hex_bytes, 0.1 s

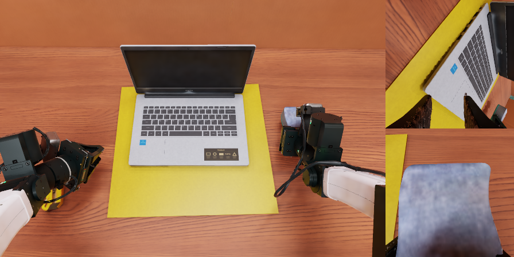R 269 694 359, 4 65 76, 100 0 -5, 53. L -236 652 276, 43 66 62, 36 -76 55, 30. Camera 753, -1 88 47, 100 1 0

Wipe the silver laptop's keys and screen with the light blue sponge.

8097948087F48008098C6800800800800800800B04
